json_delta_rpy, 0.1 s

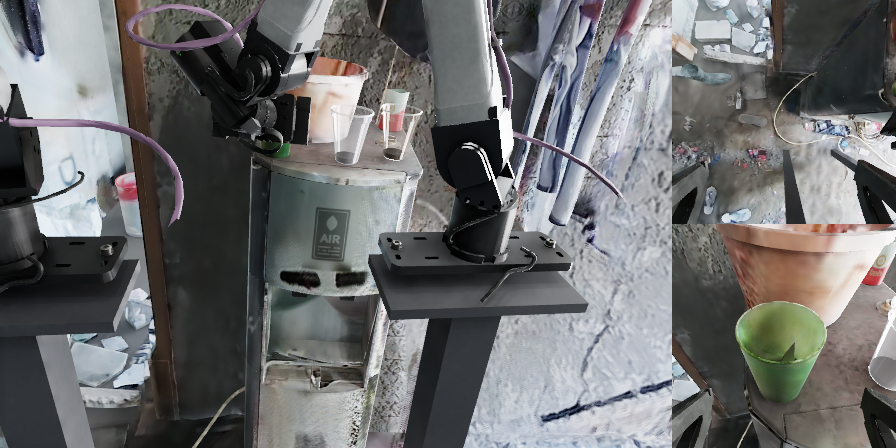R 328 -20 75, 91 -25 -34, -26 -97 1, 89. L 277 271 300, 47 -2 -88, 0 -100 2, 90. Camera -412 0 279, 87 -16 -46, -15 -99 7

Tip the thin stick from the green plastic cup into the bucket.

{"right": {"position": {"x": 11.4, "y": -3.8, "z": -6.3}, "rotation": {"roll": -0.4, "pitch": 0.2, "yaw": -0.2}}}
